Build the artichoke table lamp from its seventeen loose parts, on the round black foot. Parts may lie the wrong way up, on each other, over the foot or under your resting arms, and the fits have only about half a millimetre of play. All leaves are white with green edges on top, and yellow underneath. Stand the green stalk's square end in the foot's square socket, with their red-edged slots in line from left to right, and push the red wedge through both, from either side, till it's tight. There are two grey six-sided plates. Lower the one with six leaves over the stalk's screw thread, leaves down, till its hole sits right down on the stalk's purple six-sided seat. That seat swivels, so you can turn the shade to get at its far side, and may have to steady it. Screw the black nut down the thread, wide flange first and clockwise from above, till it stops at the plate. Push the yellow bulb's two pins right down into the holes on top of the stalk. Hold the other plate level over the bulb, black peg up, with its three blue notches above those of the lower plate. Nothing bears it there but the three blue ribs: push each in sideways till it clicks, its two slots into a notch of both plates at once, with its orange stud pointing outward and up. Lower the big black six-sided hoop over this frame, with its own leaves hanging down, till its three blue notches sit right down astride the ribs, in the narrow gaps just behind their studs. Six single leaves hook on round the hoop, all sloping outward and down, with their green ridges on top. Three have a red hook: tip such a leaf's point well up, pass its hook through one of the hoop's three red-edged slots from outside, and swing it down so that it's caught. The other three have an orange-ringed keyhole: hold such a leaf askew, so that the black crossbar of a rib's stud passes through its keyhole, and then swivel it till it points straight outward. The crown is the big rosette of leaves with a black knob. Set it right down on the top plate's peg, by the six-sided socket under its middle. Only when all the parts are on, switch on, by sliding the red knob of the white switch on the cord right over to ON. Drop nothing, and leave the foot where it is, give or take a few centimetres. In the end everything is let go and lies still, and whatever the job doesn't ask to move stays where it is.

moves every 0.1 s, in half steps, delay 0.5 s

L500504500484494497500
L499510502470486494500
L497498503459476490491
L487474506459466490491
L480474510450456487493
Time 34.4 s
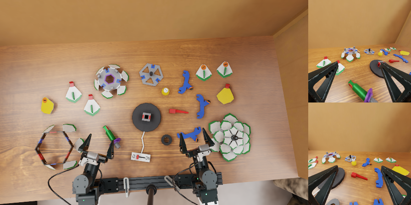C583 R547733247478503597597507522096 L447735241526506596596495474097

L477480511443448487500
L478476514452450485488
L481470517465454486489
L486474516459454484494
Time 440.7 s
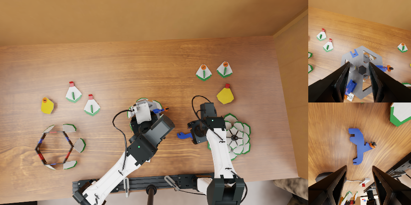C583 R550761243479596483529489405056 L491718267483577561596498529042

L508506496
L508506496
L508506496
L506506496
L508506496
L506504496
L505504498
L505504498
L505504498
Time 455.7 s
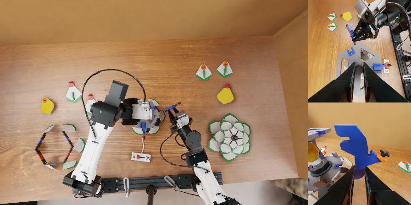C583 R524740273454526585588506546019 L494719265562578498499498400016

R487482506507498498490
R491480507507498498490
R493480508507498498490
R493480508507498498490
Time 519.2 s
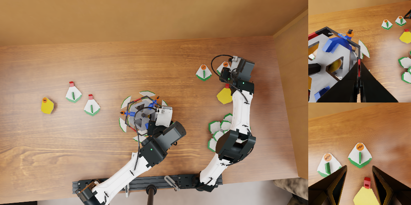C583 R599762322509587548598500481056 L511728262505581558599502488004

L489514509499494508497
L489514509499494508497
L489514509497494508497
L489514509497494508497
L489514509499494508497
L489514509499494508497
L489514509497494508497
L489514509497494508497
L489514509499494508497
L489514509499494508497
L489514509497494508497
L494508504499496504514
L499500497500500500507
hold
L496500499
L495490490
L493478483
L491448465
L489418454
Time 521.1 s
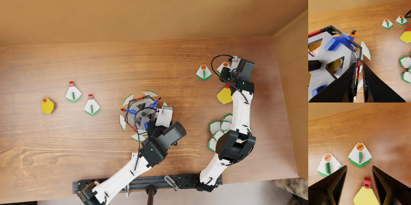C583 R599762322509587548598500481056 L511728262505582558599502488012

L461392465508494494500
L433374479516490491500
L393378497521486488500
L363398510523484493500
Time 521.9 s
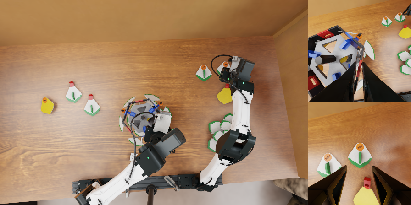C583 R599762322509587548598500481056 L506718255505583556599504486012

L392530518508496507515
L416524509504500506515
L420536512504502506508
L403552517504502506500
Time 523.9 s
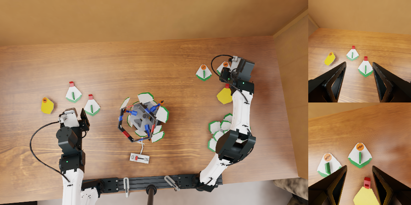C583 R599762322509587548598500481056 L412741271479552583598504522059

L497550533498510493500
L497526539500508494500
L494504540503506497500
L494496540505506498500
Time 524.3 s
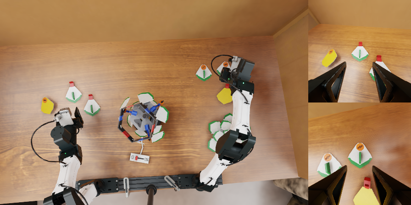C583 R599762322509587548598500481056 L402758274478549584597504523059

L499498534505506498500
L501500532505506498500
L500500530503506497500
L500500530503506497500
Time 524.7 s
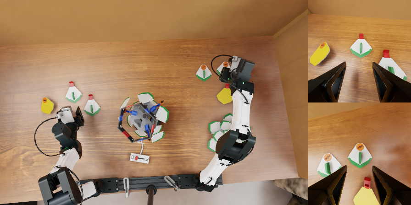C583 R599762322509587548598500481056 L400768276481553582598502522059

L502498526503506497500
L504502520503504497500
L505500517503504497500
L505500517503504497500
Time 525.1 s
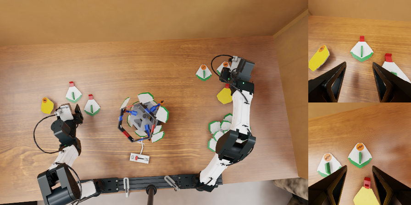C583 R599762322509587548598500481056 L399768279481553583598502522059

L503500516501504496500
L503500516501504496500
L503500516503504497500
L503500516501504496500
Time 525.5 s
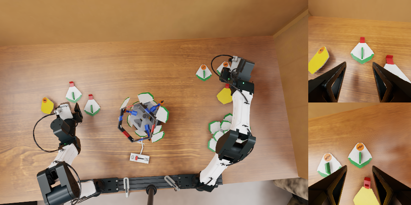C583 R599762322509587548598500481056 L398768281481552583598502522059

L504500514501504496500
L503500516501504496500
L503500516501506496500
L503500516503506497500
L503500516503506497500
L506500515501506496500
L506500515501506496500
L506500515503506497500
L506500515501506496500
L506500515501506496500
L505500517503506497500
L505500517503506497500
L506500515501506496500
L506500515501506496500
L505500517503506497500
L505500517503506497500
L506500515501506496500
L506500515501506496500
L503500516503506497500
L505500517503506497500
L505500517501506496500
L506500515501506496500
L505500517503506497500
L505500517503506497500
L506500515503506497500
L506500515501506496500
L504500514501506496500
L504500514501506496500
L506500515501506496500
L506500515503506497500
L505500517503506497500
L506500515501506496500
L506500515501506496500
L506500515503506497500
L506500515503506497500
L506500515501506496500
L506502515501506496500
L506500515501506496500
L506500515501506496500
L506500515501506496500
L506500515501506496500
L504500514503506497500
L504502512
L506504508
L504500508
L502498507
L502498507
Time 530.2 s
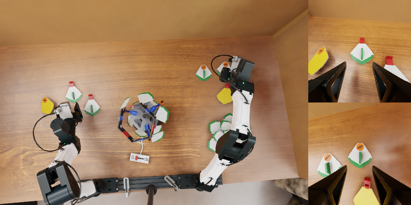C583 R599762322509587548598500481056 L399767282482552584598501521059

L518478498501504498500
L536460489501506496500
L560426474504510495500
L579402462506512496500
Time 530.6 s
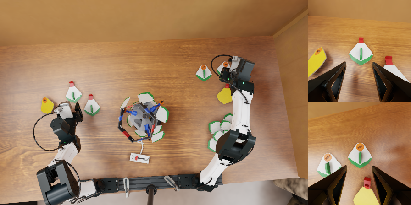C583 R599762322509587548598500481056 L399768282483552584598501520059

L593406446505514493495
L599416441503514492495
L598424439501514492500
L598430439499512491500
L591432440499510491500
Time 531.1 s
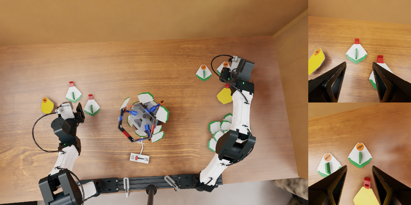C583 R599762322509587548598500481056 L407759279488554583599499515059

L585428445501508492500
L580418454505506493493
L577408461508504494493
L578408457509504493500
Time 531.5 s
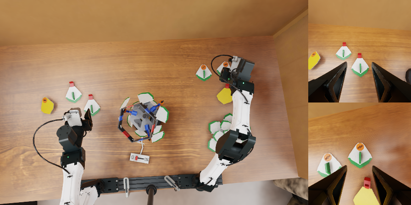C583 R599762322509587548598500481056 L425745269501555584600494503055

L580412454507502492500
L578414453505502491494
L575418456505500491494
L575420456505498491500
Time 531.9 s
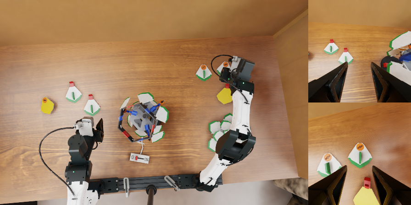C583 R599762322509587548598500481056 L443735259512558581599489493049

L578420453506498489500
L580420454504496489500
L580426454502496488500
L581436456502496488500
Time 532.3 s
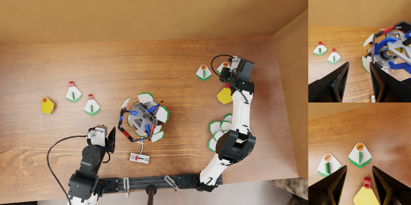C583 R599762322509587548598500481056 L460723250523558579597486482044

L582446459502496488500
L565470484503492491500
L549490511505488493500
L526504528503486497500
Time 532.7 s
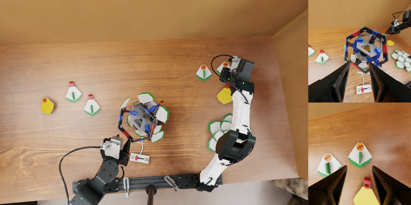C583 R599762322509587548598500481056 L476712240532557576595482473044

L515506531503488497500
L508502526505492498500
L503502522504494499500
L497508520503494503500
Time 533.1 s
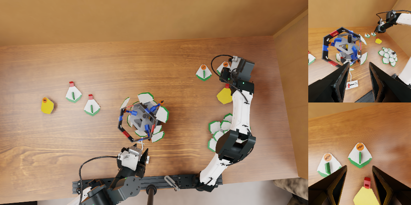C583 R599762322509587548598500481056 L493707233539556573592478468044

L498512518501494504500
L499512516501496504500
L499510516
L495506513
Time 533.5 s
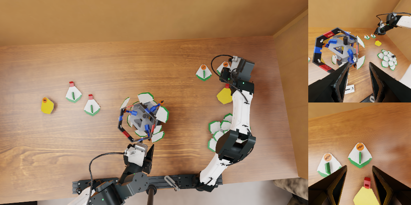C583 R599762322509587548598500481056 L498708236539555574592476470044

L495506509
L494506506
L494506506
L494506506
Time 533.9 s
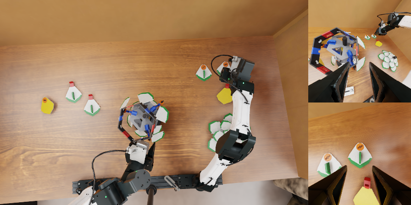C583 R599762322509587548598500481056 L499709238537555574593476471044

L494506506
L494506506
L494506506
L494506504
L497506503
L497506501
L497506501
L497506501
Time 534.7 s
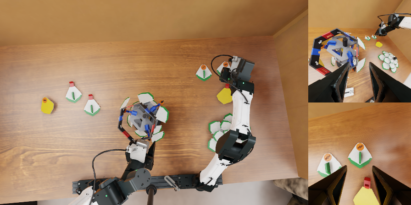C583 R599762322509587548598500481056 L498709239537555575593476471044

L497506501
L497506501
L497506501
L497506501
L497506501
L497506501
L497506501
L497504501
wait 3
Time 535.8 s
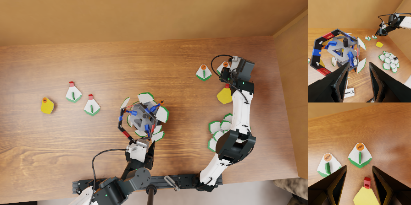C583 R599762322509587548598500481056 L498709239537555575593477471044

L497504514501498498479
L495508528501498498479
L504520537498498499490
L515530535
L522532529497506501500
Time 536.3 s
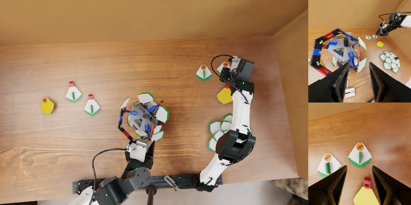C583 R599762322509587548598500481056 L498710239536555575593477472044

L517528523497506501500
L513516511497506501500
L512514508496506501500
L514512507496506499500
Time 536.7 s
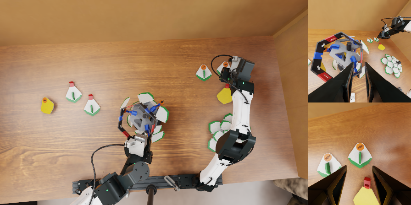C583 R599762322509587548598500481056 L498711246534553577594476475023

L514514509
L514514509
L512514508
L511512504
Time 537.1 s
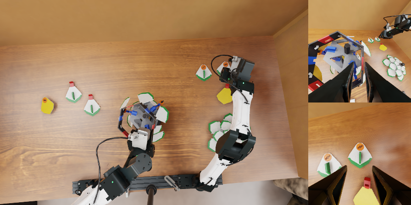C583 R599762322509587548598500481056 L499715250534554577594477475023

L509508499
L507506498
L508500496
L508498494
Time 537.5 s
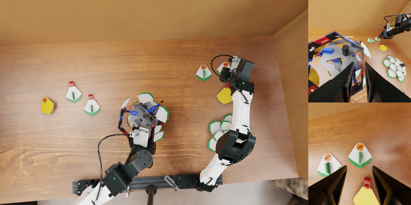C583 R599762322509587548598500481056 L500716252535554577594476474023

L508496494
L506496494
L508496494
L508496494
L508496494
L508496494
L508496494
L508494496
L508494496
L505492498
L505492498
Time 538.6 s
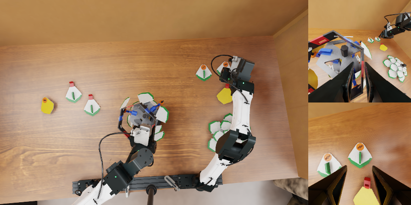C583 R599762322509587548598500481056 L501717253535555576594477474023

L505492498
L505492498
L505492498
L505494498
L505494498
L504494499
L502494501
L501494503
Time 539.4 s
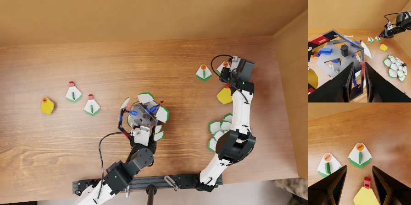C583 R599762322509587548598500481056 L501717252535555576594477474023

L501494503
L502494501
L502494501
L502494501
L501494503
L501492503
L501492503503500499478
L502492501503500499478
L499494502503500499494
L499494504
L499494504
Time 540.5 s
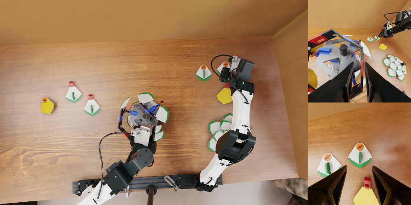C583 R599762322509587548598500481056 L501717252536556575593476473023

L499494504
L499494504
L499494504
L497494503
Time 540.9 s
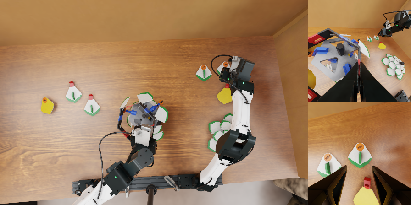C583 R599762322509587548598500481056 L502717252537556574593476472004

L497494503
L497494503
L497494503
L497494503
L497496503
L497496503
L497496503
L497496503
L497496503
L497496503
L497496503
L497496503
L497496501
L497496501
L497498503
L497496501
L497498501
L497498501
L497498501
L497482501
L498468499
L504452501496500505498
L511440506495502509498
L524444517488504515498
L531456521484506522498
L538470526481506525498
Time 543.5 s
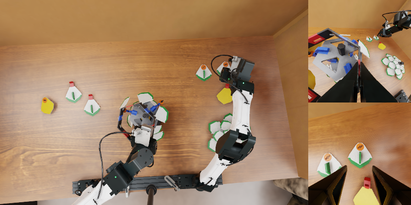C583 R599762322509587548598500481056 L502716251537556574593476472004

L540478525478508526498
L540488525479508524498
L537494521482506521498
L528500516487506514498
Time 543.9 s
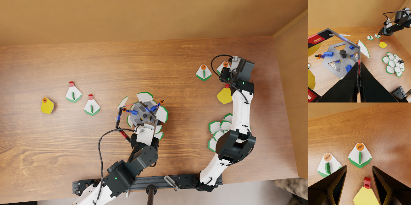C583 R599762322509587548598500481056 L503709253531566569595484473004

L516506510493504508498
L507510505
L499514502
L499518504495500502498
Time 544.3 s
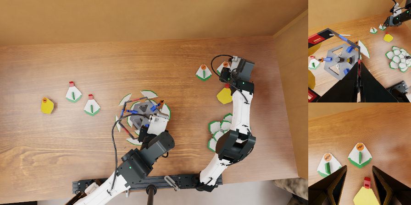C583 R599762322509587548598500481056 L508707256521578559596496471004

L497526501495500502498
L496532501494500504498
L496532499494500504498
L495526496494500504498
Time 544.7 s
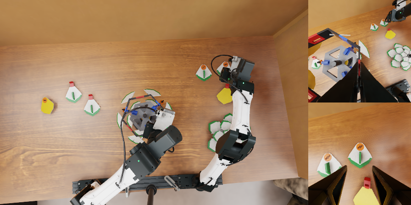C583 R599762322509587548598500481056 L511708258519581556595499469004

L495520496494500504498
L495518496494500504498
L496518494494500504498
L495518496
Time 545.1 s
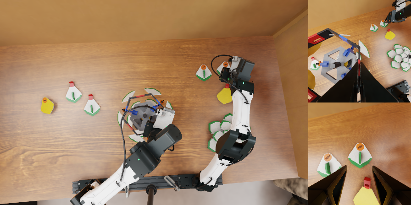C583 R599762322509587548598500481056 L511709259519581556595499469004

L495518496
L498518495
L496518494
L495516496
L496518494
L498518495
L495516496
L496518494
L498518495
L495518496
L495518496
L496518494
L498518495
L495518496
L495516496
L496518494
L498518495
L495516496
L495518496
L499510491497500501497
L501504485
L502526482
L504544482495498502497
L498558482494498504497
L496554480497498503498
L496542482
L492528480
L491520484
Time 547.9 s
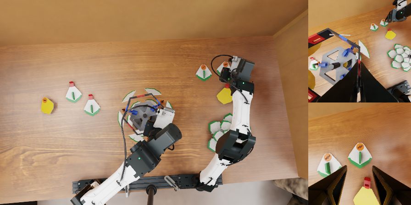C583 R599762322509587548598500481056 L512711259519581556595499469004

L491518484
L493512485
L493514485
L494512487
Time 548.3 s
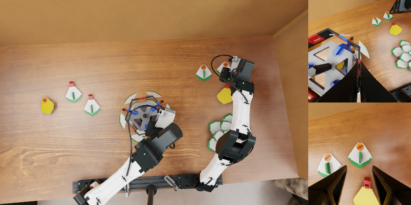C583 R599762322509587548598500481056 L512721259517583553595501469004

L492514487
L493514485
L493512485
L493512485
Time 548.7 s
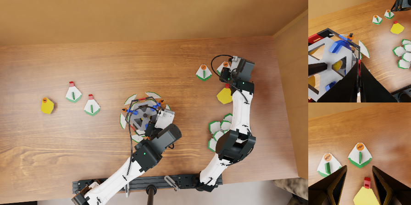C583 R599762322509587548598500481056 L512725258517583554595500469004

L494514487
L494514487
L494516487
L494516487
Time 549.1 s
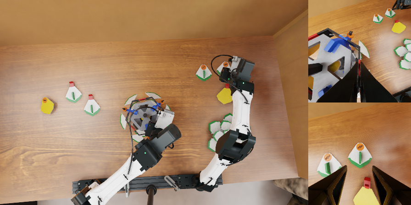C583 R599762322509587548598500481056 L512728258517582554595500469004

L494516487
L494516487
L494516487
L495514490
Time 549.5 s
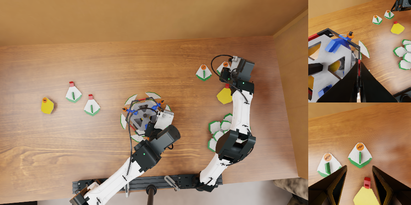C583 R599762322509587548598500481056 L512727258518581555595500469004

L494514492495498502497
L496514492495498502497
L496514492495498502497
L496512492495498502497
L496512492495500502497
L496514492495500502497
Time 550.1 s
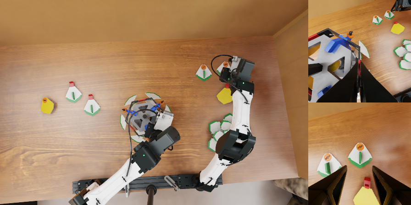C583 R599762322509587548598500481056 L512727258518581556595500469004

L498514493495500502497
L496514492495500502497
L496514492495500502497
L496514492495500502497
L496514492495500502497
L498514493495500502497
L498512495
L498512495
L498512495
L498512495
L498512495
L498512495
L498508495
L499504496497500501497
L499504496498500499514
L499504497498500499514
L499502497497500501510
L502492501
L506488502
L507488505
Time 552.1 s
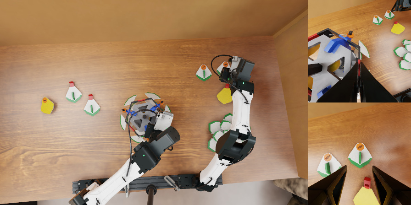C583 R599762322509587548598500481056 L512728257518581556595500470005

L509488505
L509488503
L509488503
L509488505
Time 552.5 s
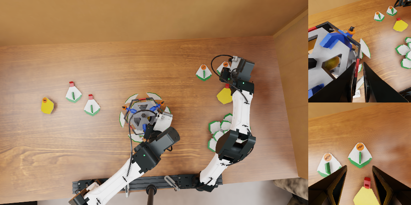C583 R599762322509587548598500481056 L511730256516583554595501470016

L509488505
L509488505
L509486505
L509488505
L508486507
L508486507
L508486507
L508486507
L508486507
L508486507
L508486507
L508488507
L505492504
L503496503
L503496503
L503496503
L503496503
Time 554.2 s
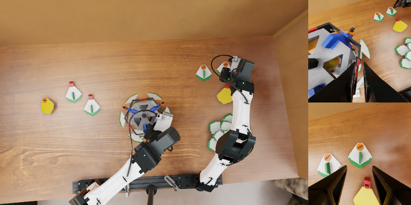C583 R599762322509587548598500481056 L511729256517582554595500470016

L502496501
L502498501
L501492498
L498486495
L496480492
L496476492
L495468490
L494462487
L491450482506500496500
L489438477506500494500
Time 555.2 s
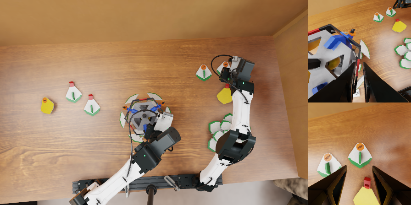C583 R599762322509587548598500481056 L511728256516583554595501470016

L486424472507498492500
L483412469510498491500
L488430481510496491500
L492452493510496491500
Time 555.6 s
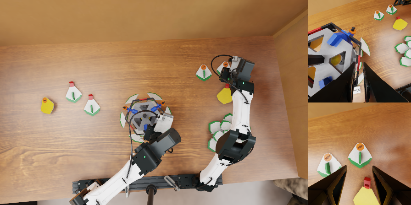C583 R599762322509587548598500481056 L510727254515584552595502469016

L492472499506496494500
L492480497506496496500
L492478497506496496500
L492478499506496496500
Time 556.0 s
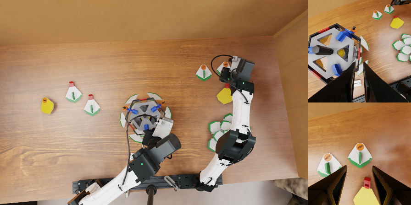C583 R599762322509587548598500481056 L509719249516584552595502468016

L492478499506498496500
L492480499506498496500
L492480499504498495500
L492480499504498495500
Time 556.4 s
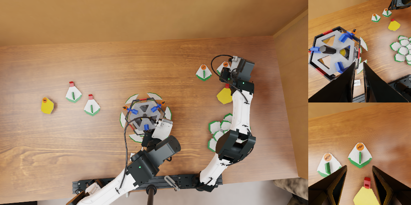C583 R599762322509587548598500481056 L509717249516583553595501468016

L492478497506498496500
L494480498506498496500
L492478497506498496500
L492480499504498495500
L492480499504498495500
L492478499506498496500
L494480498506498496500
L494480498504498495500
L492480499504498495500
L492480499506498496500
L494480498506498496500
L492480497506498496500
L492480499506498496500
L492480499504498495500
L492480499504498495500
L472464503508494496500
L451450508510492495500
L414432517515488494500
L383420527521484495500
L377440525520484496513
L383476519516486501513
L378512521513486506507
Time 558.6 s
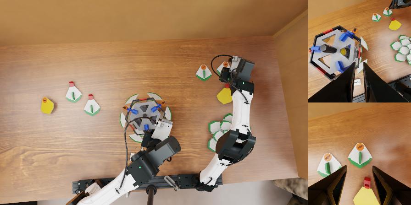C583 R599762322509587548598500481056 L508717249516584553595502469016

L369530524512486508500
L375532520513488506511
L392532511511492506510
L399542509509496505508
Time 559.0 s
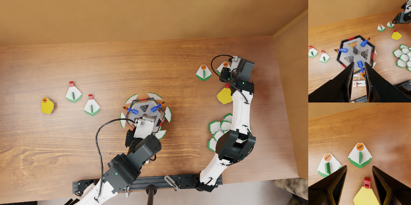C583 R599762322509587548598500481056 L493705253515577562597499478026

L395552510507494505500
L386564511507494505500
L386568511509494503500
L409566506506498502514
